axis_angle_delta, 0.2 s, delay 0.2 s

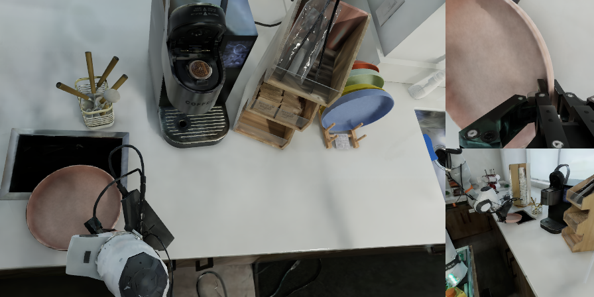R 416 268 40, 32 26 -91, -72 -56 -41, 11. Camera 300 201 864, 36 -27 -89, -10 -96 25

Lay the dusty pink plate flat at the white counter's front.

position: 0.0 0.2 -1.1; rotation: -0.20 -0.24 0.95 1.4; gripper: 0.0
